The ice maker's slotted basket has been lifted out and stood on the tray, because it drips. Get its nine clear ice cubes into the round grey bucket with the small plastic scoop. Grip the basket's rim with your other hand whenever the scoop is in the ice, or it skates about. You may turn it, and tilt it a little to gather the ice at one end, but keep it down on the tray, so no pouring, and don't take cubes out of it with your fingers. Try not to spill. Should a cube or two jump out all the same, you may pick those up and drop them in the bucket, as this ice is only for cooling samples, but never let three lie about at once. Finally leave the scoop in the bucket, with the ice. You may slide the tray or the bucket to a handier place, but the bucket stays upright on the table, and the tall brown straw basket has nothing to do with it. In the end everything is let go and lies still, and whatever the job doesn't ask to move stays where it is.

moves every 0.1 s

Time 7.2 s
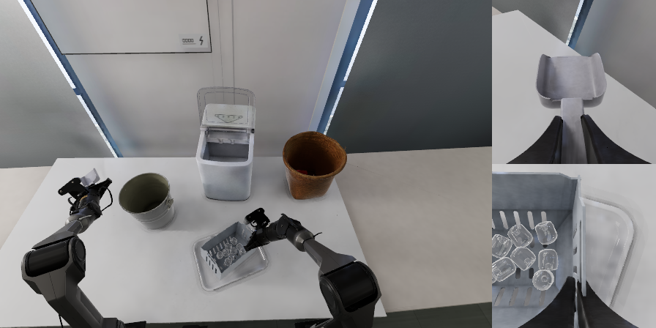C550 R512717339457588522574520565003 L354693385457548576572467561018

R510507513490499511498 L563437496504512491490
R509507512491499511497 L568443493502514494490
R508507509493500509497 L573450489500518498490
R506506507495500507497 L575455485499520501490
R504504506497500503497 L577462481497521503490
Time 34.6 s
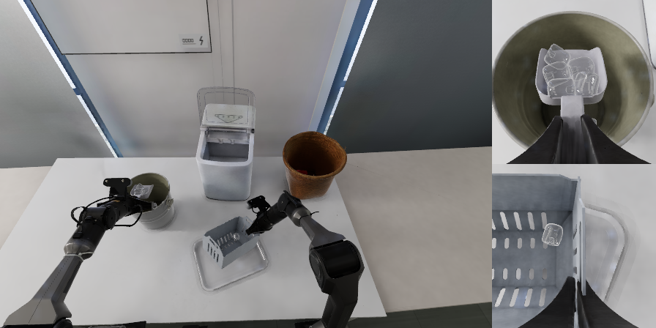C550 R513716345456590503573533560003 L409678360493579561600503507017

L501518512463500500490
L500517510464500500490
R500501498501500500497 L500517506470500500490
R500500497502500499497 L500517503475500500490
R499499496505500497497 L500514499483500500490
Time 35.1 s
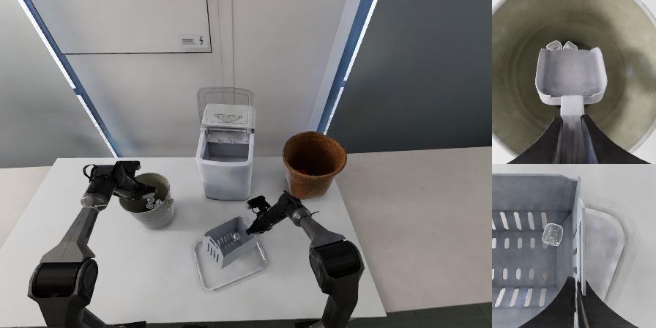C550 R513716345456590503573533560003 L409682366495596526600504506017

R497498494508500496497 L500512497488501500490
R497498494511500494497 L501506495494501501490
R496497493513499493497 L502501495497501502490
R495497492515499492497 L508484492504503504490
R495497492516500492497 L513468488509506507490
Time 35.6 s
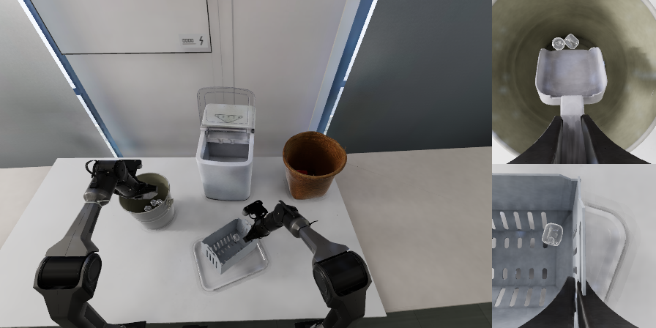C550 R512716342463591516574519564003 L410681366494597524600506504017

R496497492515500492497 L525451481516510509490
R496498492514500493497 L533443476521513509490
R496497494513500494497 L547455471519517506490
R497497494512501495497 L557469468515520502490
R497496495509501497497 L564489466509523499490
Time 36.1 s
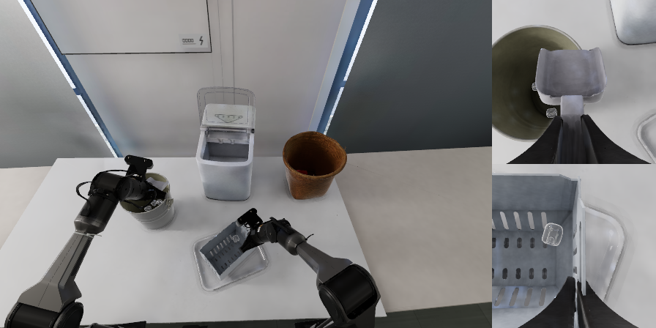C550 R510716339471590532574500567003 L428660356495587550598515484017

R498494497507501498497 L566503464505524497490
R499495498504501499497 L566514462501524496490
R498495500504500500497 L566519461499525495490
R498495501503499500497 L564526458496524495490
R498495501503498500497 L561531456495523495490
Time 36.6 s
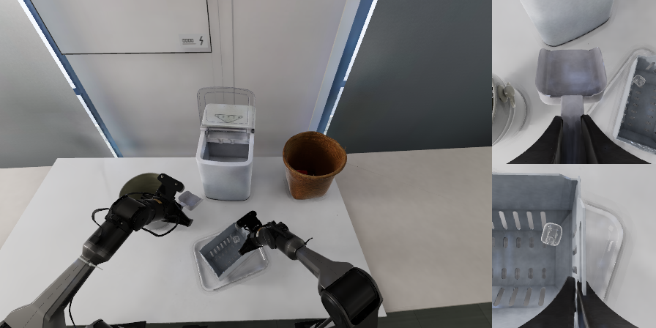C550 R510716338473590534576498565003 L455664342517585550587510453017

R498495501503498500497 L555540454493522497490
R498495502503498500498 L550546452492521498490
R498495502503498500498 L539554455491517501490
R498495501503498500498 L529560457491514504490
R498495502503498500498 L516556467492510506490
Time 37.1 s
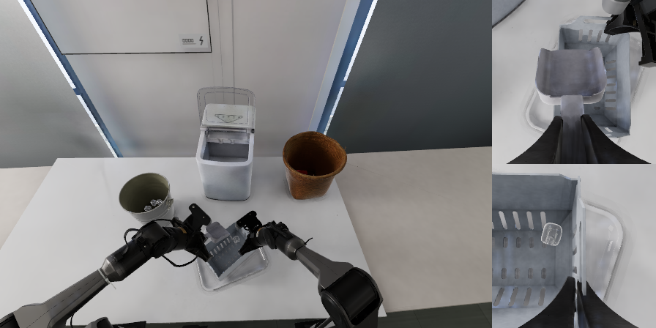C550 R510716338473590534576498565003 L474682325529589535572503431017

R499495501503498500498 L506552475492506508490
R499496502503498500498 L501538485494503506490
R499496502 L498526491496501505490
R499497502 L498516495498500503490
R499497502 L498512496498500503490
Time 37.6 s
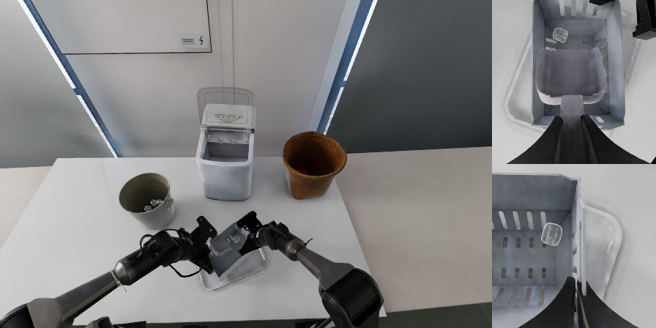C550 R510716338473590535576497565003 L475692321527592530570503428017

R499497502 L498511496498500503490
R499498501 L497511496498500503490
R499498501 L497511496498500503490
R499498501 L497511497498500503490
R499499502 L497509497
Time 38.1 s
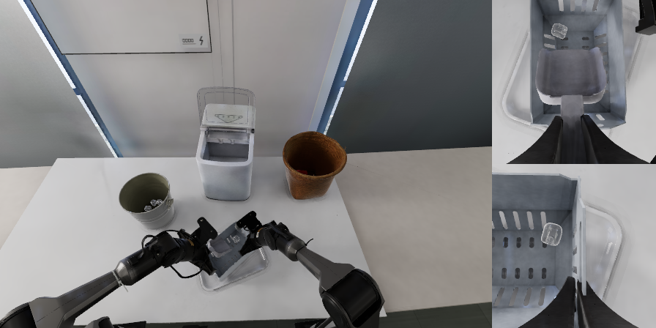C550 R510715338473590536575496566003 L475693320526592529570503428017

L498506499
L499503499
hold
hold
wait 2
R499498500 L501505502496501504490
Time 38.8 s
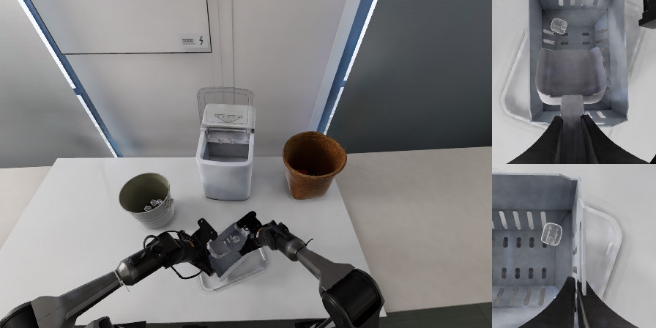C550 R510715338473590536575496566003 L474695320524593528570503428017

R499497500 L502511504492501509490
R499497500501501499498 L503515505490501511490
R498496500 L503516504491501511490
R498495499502501498498 L503519504492501509490
R498495499 L504521504493501508490
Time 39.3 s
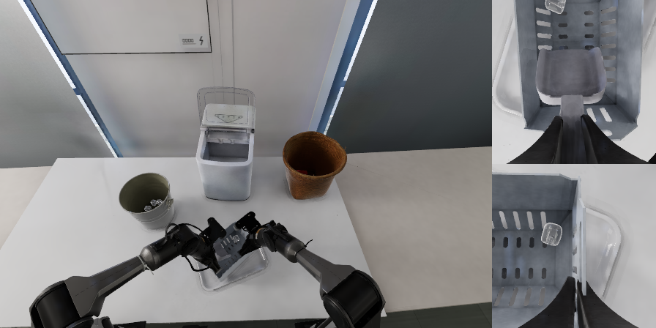C550 R510714337474589537574493567003 L476703322512598516569503428017

R498495499502501498498 L504519503495501506490
R498495499502501497498 L503516502497501504490
R497492498503502496498 L501506501502501498490
R497490497504502495498 L501498501507501492490
R495488495505502493497 L502499501512500486490
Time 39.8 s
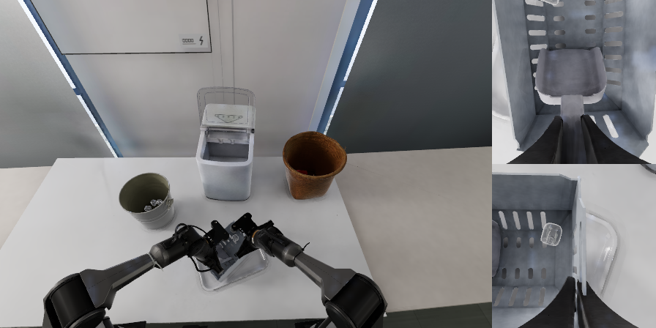C550 R508712337479588542573486567003 L476709322512598516568503427017

R494486494506502491498 L502499502516500481490
R494486493507503491497 L505500504518500478490
R495486493507504491497 L507500506519499478490
R496488493506504492497 L510498508518499479490
R496489494505504492497 L511498508517498481490
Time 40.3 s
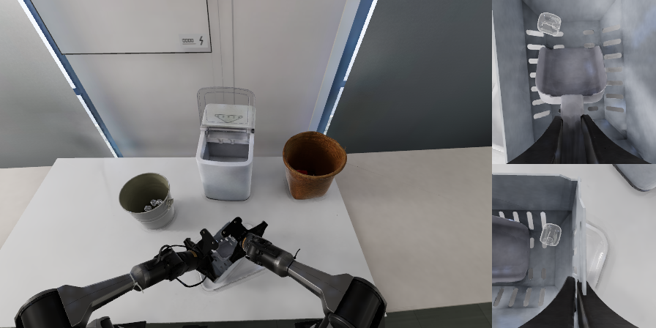C550 R505707334488585552569470565003 L478711323535585538569504428017

R498491495504504494497 L512497509514499483490
R499493496503504495497 L512497510512499484490
R500496498502504498497 L510496511511500485490
R502498499500505499497 L508495512511500486490
R503500500499505500498 L504493511510500488490
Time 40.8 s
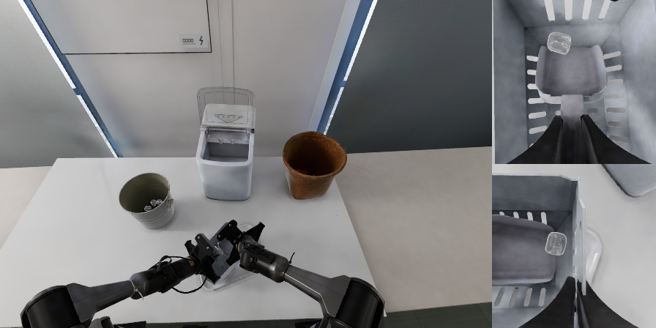C550 R504704333492582556568463564003 L480712326549571551570502429017

R502500500499504500497 L502489512509500489490
R501501500499503500498 L501488511507499492490
R501501499499503501498 L502490508505499494490
R501501499499503501498 L501493505503499496490
L500495505502499497490
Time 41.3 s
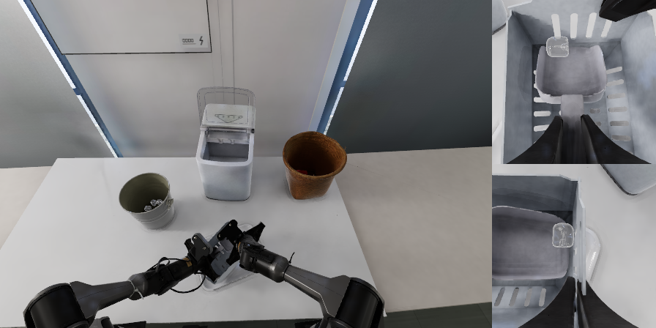C550 R504704333493582556568463563003 L481710328555563555570502428017

L499496504
L498497503
L497496499
L496494495
L495491490501500499490
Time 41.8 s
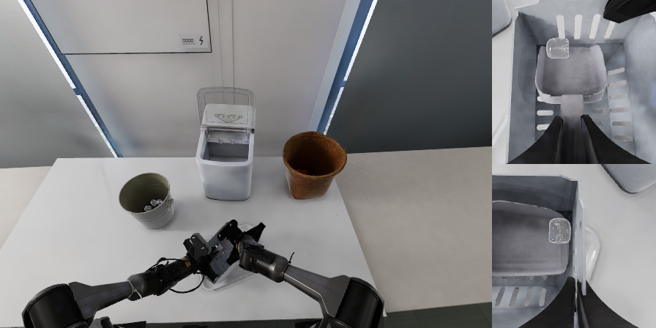C550 R504704333494583556569463562003 L480709328555562556571501429017

L494487487
L492487483503501496490
L491488480505502494490
L490488479508502490490
L490485480511501486490
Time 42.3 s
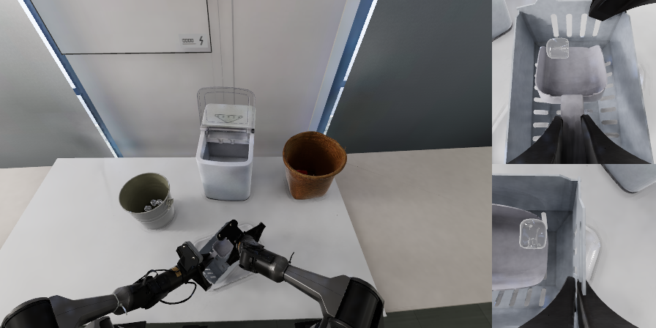C550 R505704333494583556569463562003 L476706320559555558570501428017

L489482484514501483490
L487480486516500481490
L488477488515500482490
L489477490513500485490
L492480493509500490490
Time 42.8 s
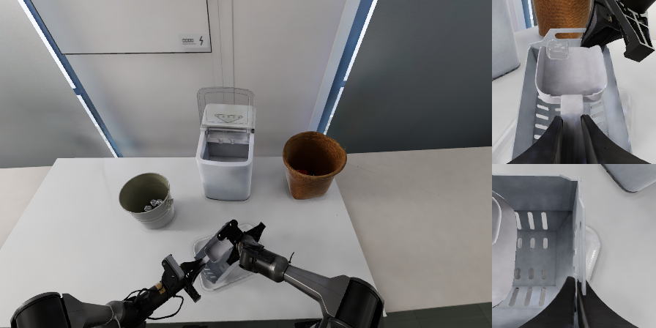C550 R505704333494583556569463562003 L471699314569529566570499428017

L494484495506500494490
L497491497503500497490
L498494498
L499495499
L500495499
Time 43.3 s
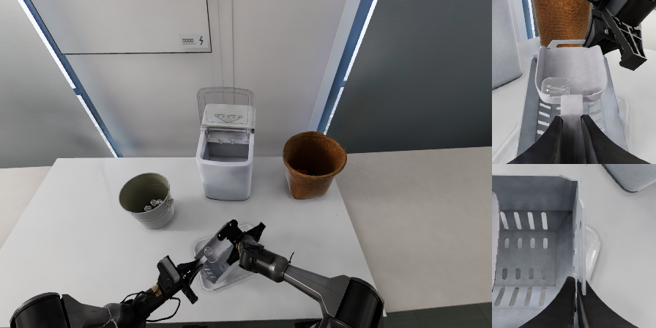C550 R505704333494583556569463562003 L470697313570526567570499428017

L500495500
L500496500
L500497500
L500498499
hold
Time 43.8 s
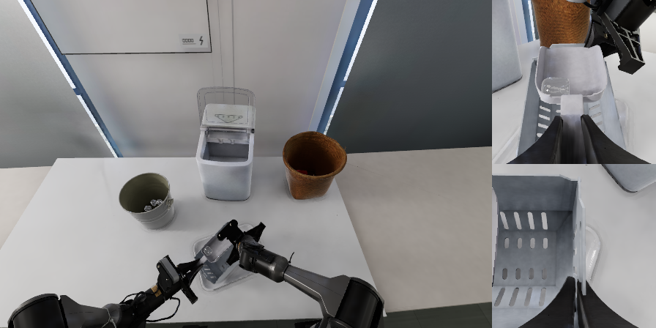C550 R505704333494583556569463562003 L470696313570524567569499428017

hold
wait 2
L499500501
L498500503499499500490
R501501501499500501498 L493500509499496501490
R502503503498500502498 L488501516498493502490
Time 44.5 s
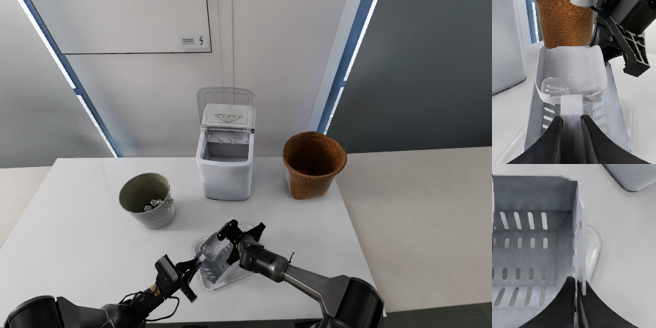C550 R505705333494583555570464562003 L468695315568524569572499430017

R505507505496500505498 L480500527498488503490
R507510507495499507498 L474496536497484503490
R509514509493498510498 L468487544499480501490
R511516509492498511498 L463481548499479501490
R511517509491498511498 L458476548500478500490
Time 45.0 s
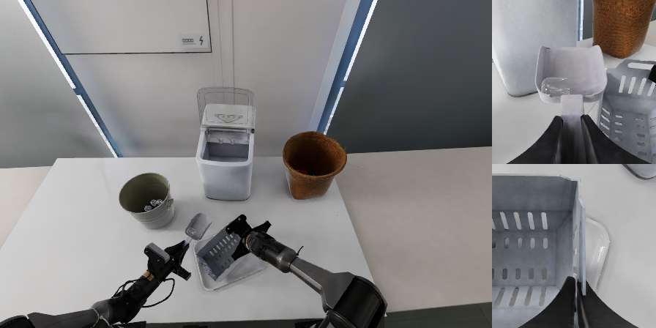C550 R508709336485587546574479564003 L454691330547526584587499451017

R510518509491498511498 L453473547501478500490
R508517508492498510497 L450471541500479501490
R508516507493498510498 L447470538500479501490
R506513505495498507498 L443474532497479502490
R505509504498497505498 L440478527495478502490
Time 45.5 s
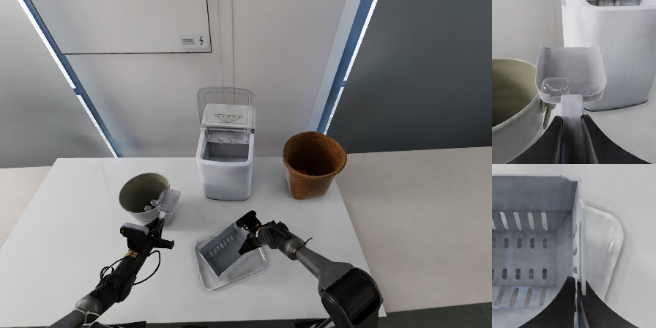C550 R510716338473590534576498565003 L431680344518526595598500481017

R503504502500498503497 L441485519493480502490
R502502502 L444491513491481502490
R502502501 L454496508492485501490
R503501501 L464498504493488501490
R503501501 L478498502495493500490
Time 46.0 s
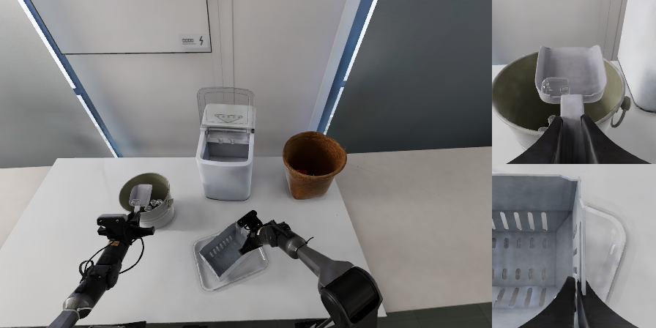C550 R510716338470589533574500567003 L412679347496536593600500505017

R503501501 L487497502497496501490
R503501501 L494496502
R503501501 L497495503
R502501500 L498495503
R502501500 L498495503
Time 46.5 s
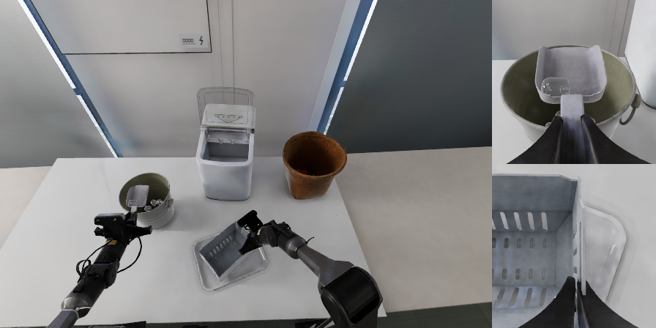C550 R510716338470589533574500567003 L410679347494538592600501506017

R502501500 L498495503
R502501500 L498496502
R502501500 L499498501
R502501500
R502501500
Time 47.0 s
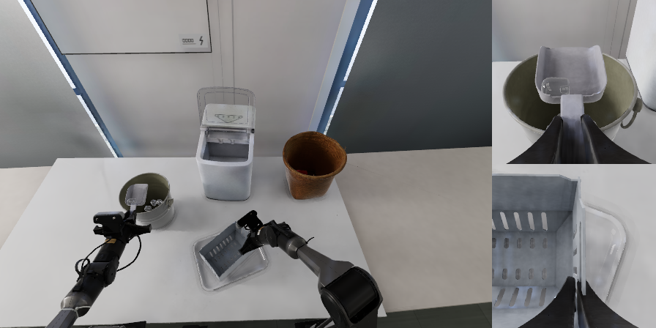C550 R510716338470589533574500567003 L410678348493538592600501507017

R502501500
R502501500 L500500501498500500490
R502501500 L499501502497500500490
R502501500 L499502507489499500490
R502501500 L499504510483499500490
R502501500 L501507513475500500490
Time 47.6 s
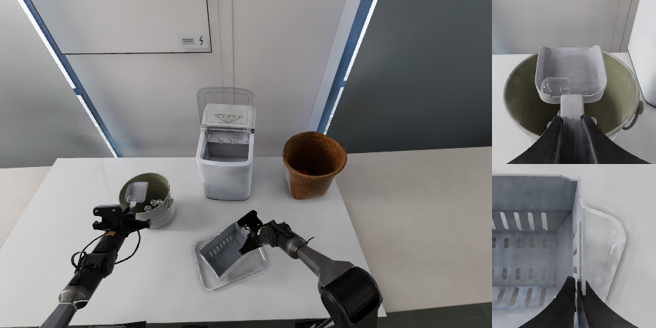C550 R510716338470589533574500567003 L409676351493547588600501508017

R502501500 L503511514470501500490
R502501500 L502515515466501500490
R502501500 L501518515464501500490
R502501500 L500518515464500499490
R502501500 L500517513464500500490
